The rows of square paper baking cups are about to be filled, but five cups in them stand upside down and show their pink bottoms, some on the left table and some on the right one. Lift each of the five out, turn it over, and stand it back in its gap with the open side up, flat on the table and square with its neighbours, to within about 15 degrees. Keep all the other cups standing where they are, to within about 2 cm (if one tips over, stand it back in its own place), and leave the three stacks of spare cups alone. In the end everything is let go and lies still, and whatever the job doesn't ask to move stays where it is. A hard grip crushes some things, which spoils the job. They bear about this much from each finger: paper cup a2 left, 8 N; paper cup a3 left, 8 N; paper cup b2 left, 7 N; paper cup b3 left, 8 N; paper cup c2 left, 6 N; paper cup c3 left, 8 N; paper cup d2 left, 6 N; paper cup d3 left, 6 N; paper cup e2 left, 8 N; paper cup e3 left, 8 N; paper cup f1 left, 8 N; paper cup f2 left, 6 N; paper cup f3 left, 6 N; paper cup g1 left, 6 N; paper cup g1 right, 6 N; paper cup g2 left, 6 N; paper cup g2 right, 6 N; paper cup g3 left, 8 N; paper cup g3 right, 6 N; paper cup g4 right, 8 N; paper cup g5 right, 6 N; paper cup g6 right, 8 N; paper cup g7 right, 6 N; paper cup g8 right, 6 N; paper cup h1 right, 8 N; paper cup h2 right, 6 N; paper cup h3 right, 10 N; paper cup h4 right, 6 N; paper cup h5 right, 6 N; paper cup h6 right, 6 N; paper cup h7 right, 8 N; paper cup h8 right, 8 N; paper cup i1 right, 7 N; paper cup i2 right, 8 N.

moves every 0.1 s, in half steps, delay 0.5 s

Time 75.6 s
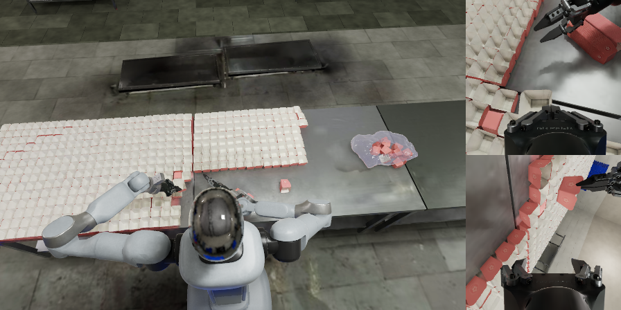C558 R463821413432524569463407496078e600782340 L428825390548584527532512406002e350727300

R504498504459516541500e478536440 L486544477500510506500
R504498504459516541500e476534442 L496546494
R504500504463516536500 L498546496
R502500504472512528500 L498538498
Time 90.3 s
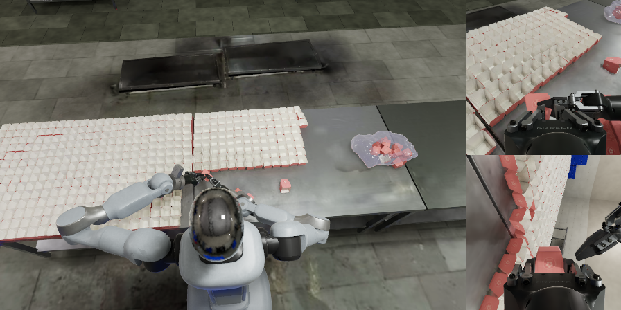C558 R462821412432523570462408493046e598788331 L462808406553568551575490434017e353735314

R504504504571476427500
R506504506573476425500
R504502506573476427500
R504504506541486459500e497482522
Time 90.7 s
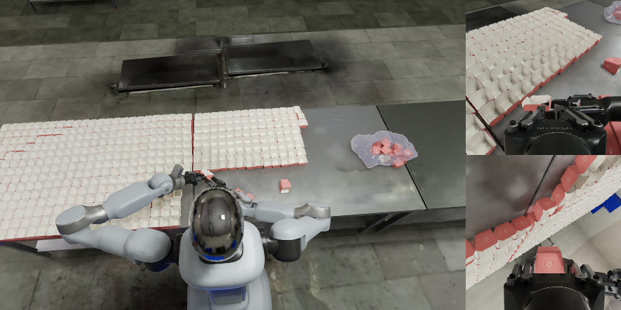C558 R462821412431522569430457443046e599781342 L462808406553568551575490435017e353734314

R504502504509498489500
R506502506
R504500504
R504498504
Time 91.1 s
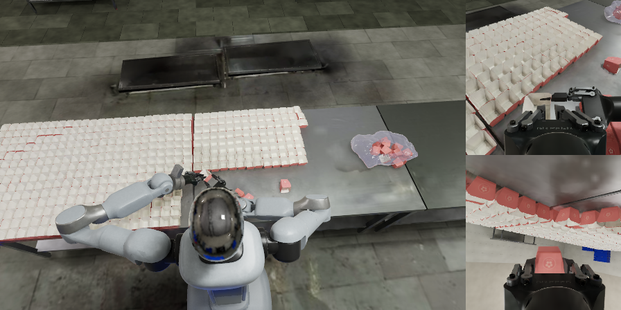C558 R462821412430523568439531427046e599776349 L462808406553568551575490435017e353733314

R504498504
R502500504
hold
hold
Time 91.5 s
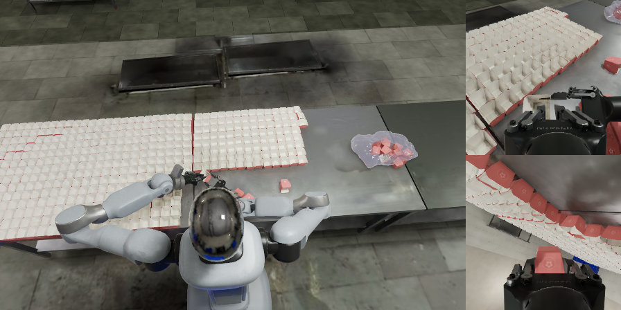C558 R462822412430523568442537427046e598775351 L462808406553568551575490435017e354733315

L506516502
L514534505
L516544503
L514540505
Re499490512 L508524505498500500489
Re499488514 L502512500498502500489
L500504500500502500493
hold
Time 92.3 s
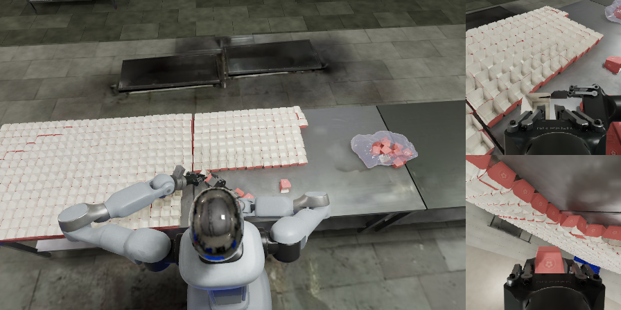C558 R463822413431523568441537428046e598774351 L465813407553568551575490435017e354735317

R502498500500500502533
R502498498500500502533
R502502498500500500524 L477500516
R502500500500500500508 L453496537
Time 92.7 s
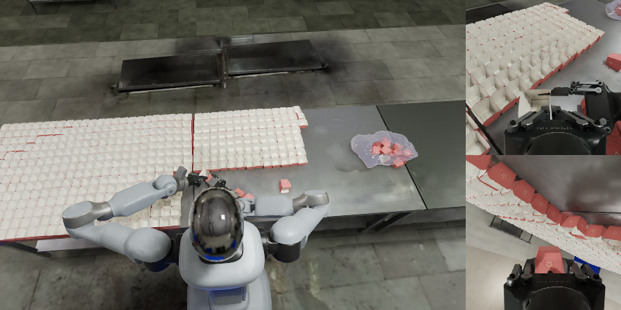C558 R463822413431523568441537428046e598774352 L465816408554568550575489434002e355736319

L456496535
Re499488512 L452500529501510510500
Re497488514 L442502524501524516500
L444500530503516514500
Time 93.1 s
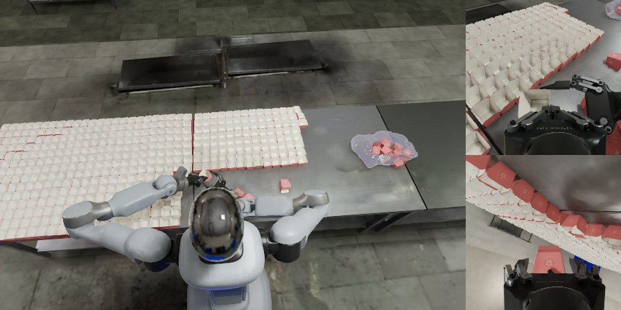C558 R463822413431523568441537428075e598773353 L465816408554568550574489434002e355736319

L442508524503516514500
L437516514501526516500
L445512518501518514500
L445512518501518512500
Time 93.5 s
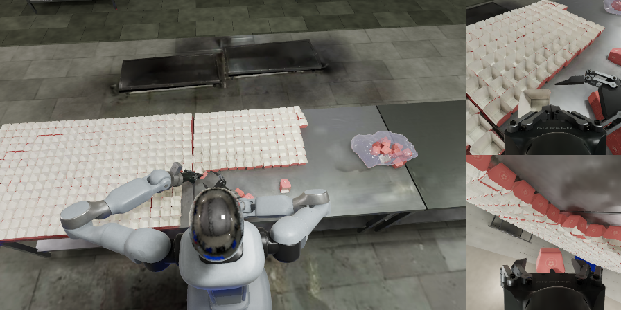C558 R463822413431523568441537428079e598773353 L455816414555570545568494427002e355734319

L441518510501526516500e505482516
L443514516503516514500
L447516512503518512500
Re497490510 L441524508501526516500
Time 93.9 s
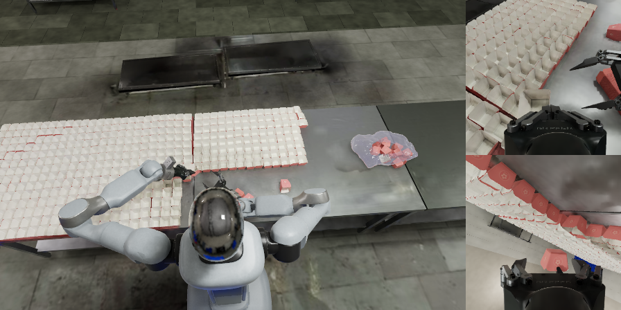C558 R463822413431523568441537428079e598772354 L446818417553575539558501419002e355732320

Re497490512 L447520512501518514500
L449522511503518512500
L442532504501526516500
L451524507501518514500
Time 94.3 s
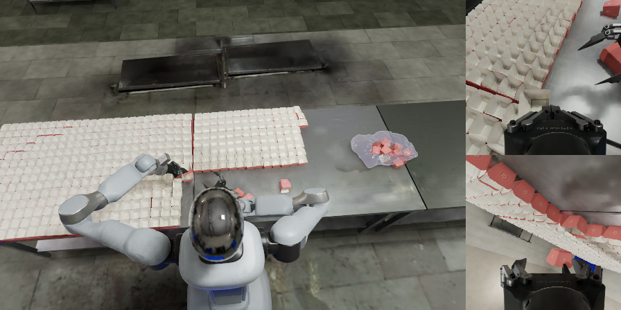C558 R463822413431523568441537428079e598772355 L435821419552580531542508410002e356729323

L459532509503518514500
L458550501501526516500
L468540500499518512500e511516519
L484538503500506504500e505524508
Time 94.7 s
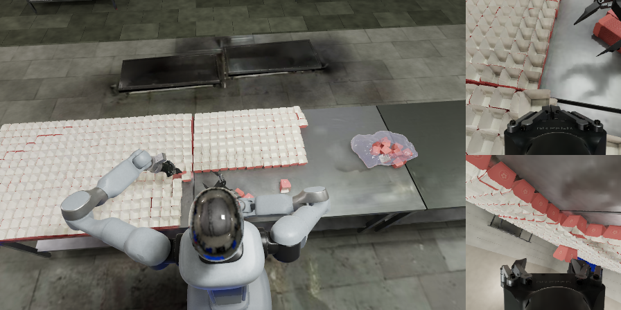C558 R463821413431523568441537428079e598771356 L424827420547585523525513404002e357729327

L498542502
L498546498
L496536500
L498522500
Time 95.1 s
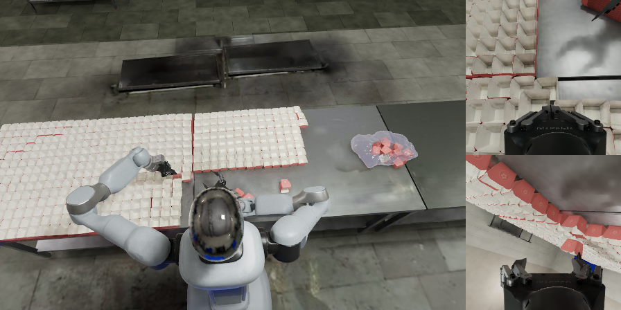C558 R463822413431523568441537428079e598771356 L416835421541589518510515402002e359730331

L498520500
L500518500
Re497492508 L500518498
Re497492510 L498514500
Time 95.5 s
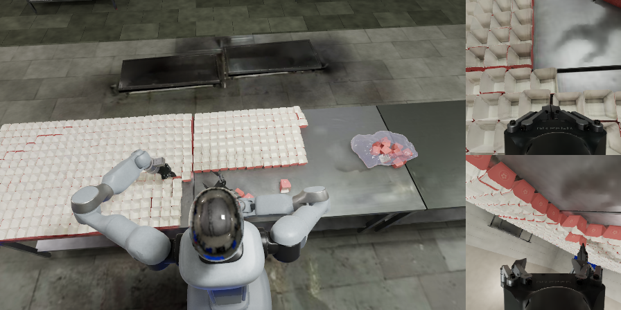C558 R463822413431523568441537428079e598771356 L416842421542589518509516402002e361733333

L498514500
L498514500
L500514498
L500512498
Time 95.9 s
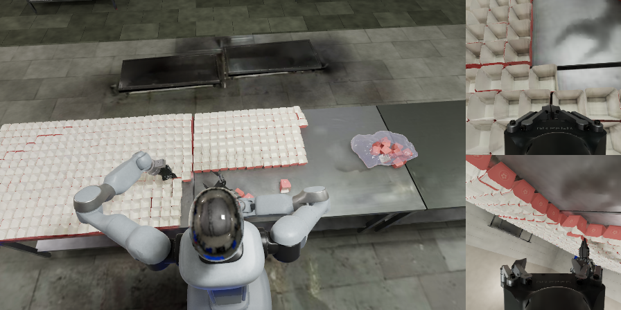C558 R463822413431523568441536428079e598770356 L416846421542589518509516402002e361735334

L500506498
L498504498
L498504498
L498504498
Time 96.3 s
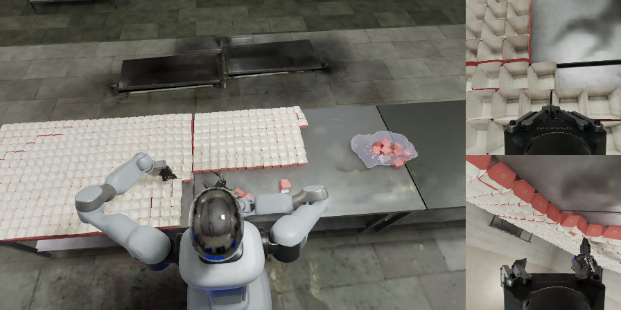C558 R463821413431523568441537428079e597770357 L416848421542589518509516402002e362736334

L498504498
L498504498
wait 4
L500500500500500502508
L500500502500500502508
L502490502500500500506
L504480504
L504456504
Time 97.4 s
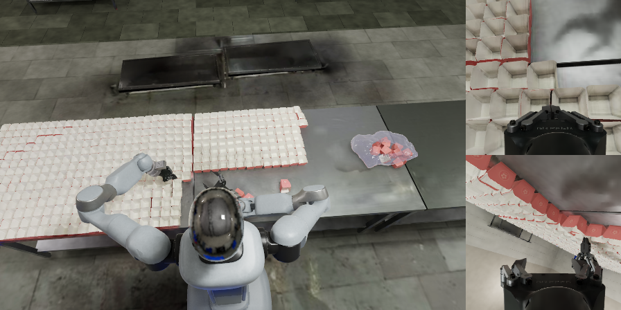C558 R463822413431523568441537428079e597770357 L416849421542589518509516402002e362736335

L504436504
L495414488502500498540
L484406467502500498540
L479404458502500498540
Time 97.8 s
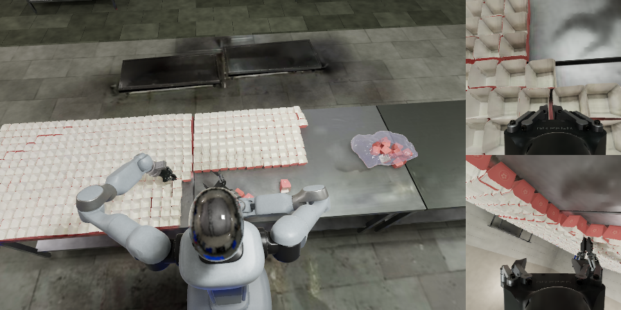C558 R463822413431523568441537428079e597770357 L416849421541589517509515402009e361735334

L487404457502500498521e473484426
L490422467502500498510e480494440
L494438476
L501468488
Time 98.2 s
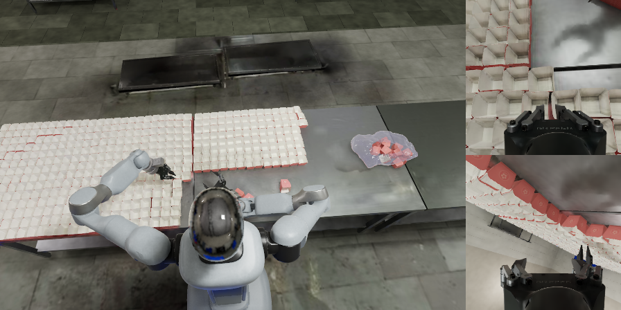C558 R463822413431523568441537428079e597770357 L414837418541590517509515402029e359731329

L502482502
L504494502
L502494504
L502494504
